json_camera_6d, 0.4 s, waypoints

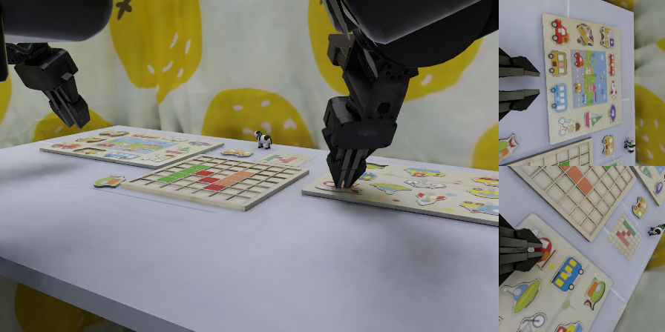R 135 13 699, -9 72 69, 99 -2 15, 7. L -305 -86 843, 26 73 63, 85 14 -50, 20. Camera 218, 0 -97 -25
{"right": {"position": [0.135, 0.013, 0.699], "rotation": [-0.124, -0.695, 0.709, 0.988, -0.021, 0.151], "gripper": 0.007}, "left": {"position": [-0.305, -0.086, 0.843], "rotation": [0.453, -0.671, 0.587, 0.854, 0.137, -0.503], "gripper": 0.020}}

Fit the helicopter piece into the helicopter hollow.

{"right": {"position": [0.133, 0.003, 0.697], "rotation": [-0.133, -0.690, 0.711, 0.986, -0.021, 0.164], "gripper": 0.022}, "left": {"position": [-0.305, -0.087, 0.844], "rotation": [0.453, -0.670, 0.588, 0.853, 0.137, -0.503], "gripper": 0.022}}
